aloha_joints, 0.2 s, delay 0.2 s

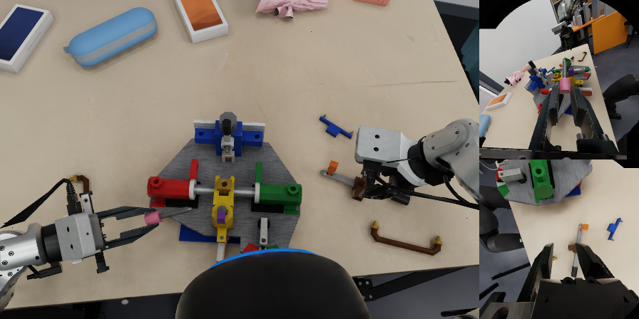R joints -79 -92 76 -4 48 27 62, 272 -206 121, 16 43 -89, 94 -33 1, 35. L joints -52 95 -81 -3 -65 -55 -47, 230 126 175, 22 -95 -20, -92 -14 -38, 16. Camera 37 23 696, 46 -5 -89, -11 -99 0
[-0.901, 1.652, -1.422, -0.055, -1.131, -0.953, -0.825, 0.20, -1.372, -1.610, 1.321, -0.068, 0.835, 0.469, 1.085, 0.44]

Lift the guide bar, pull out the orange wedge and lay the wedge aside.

[-0.901, 1.652, -1.422, -0.055, -1.131, -0.953, -0.825, 0.00, -1.182, -1.616, 1.386, 0.276, 0.829, 0.091, 1.139, 0.45]
